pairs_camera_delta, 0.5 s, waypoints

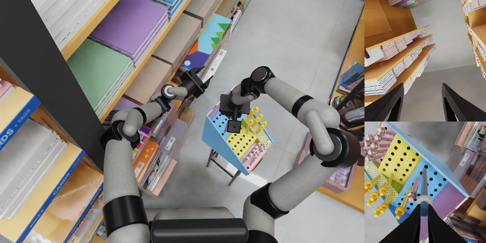R 178 -21 1066, -2 45 90, -99 -12 4, 8. L 94 -188 1121, 68 -60 42, -65 -76 -2, 44. Camera 1259, 1 -42 -91

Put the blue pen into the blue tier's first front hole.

R: position x=-2 y=+2 z=+11 rotation rx=+0.7 ry=+0.2 rz=-0.2 grip=-8 | L: position x=+0 y=+0 z=+0 rotation rx=+0.0 ry=+0.1 rz=+0.0 grip=+1
